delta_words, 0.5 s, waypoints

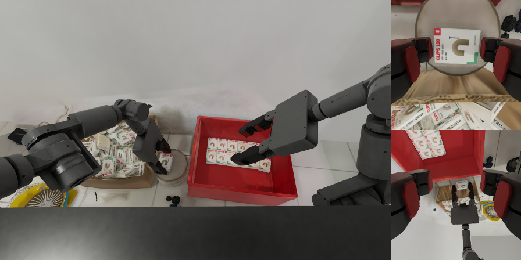R 171 629 357, -46 87 17, -34 0 -94, 106. L -175 940 435, 21 98 -2, -15 1 -99, 106. Base. Camera 1075, -1 83 56, 100 1 0

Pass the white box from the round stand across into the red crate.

R up 4 near 1 tipaway 0 L right 1 down 1 tipaway 0 close 5 B500500500
